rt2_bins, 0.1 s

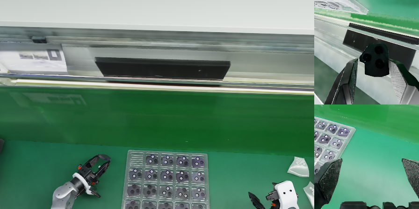R 229 -273 156, 72 35 -60, 38 -92 -8, 82. L 327 243 78, 79 -57 -21, 52 82 -24, 40. Camera 28 36 1013, 50 3 -87, 4 -100 -1

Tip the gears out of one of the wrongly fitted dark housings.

0 128 128 128 128 128 128 0 128 128 128 116 146 133 149
